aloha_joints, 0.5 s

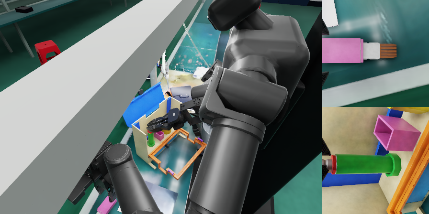R joints -15 -25 74 -130 130 -28 77, 299 89 165, 81 27 -52, -31 95 1, 14. L joints -12 63 -37 -114 141 -31 80, 347 382 63, 2 14 -99, 99 -14 0, 50. Camera 47 545 788, 29 -67 -69, -92 -40 0
[-0.210, 1.092, -0.653, -1.998, 2.462, -0.542, 1.402, 0.46, -0.262, -0.445, 1.289, -2.274, 2.266, -0.488, 1.341, 0.13]

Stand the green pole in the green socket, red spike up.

[-0.204, 1.085, -0.659, -1.970, 2.463, -0.526, 1.373, 0.47, -0.249, -0.437, 1.299, -2.250, 2.293, -0.459, 1.338, 0.24]
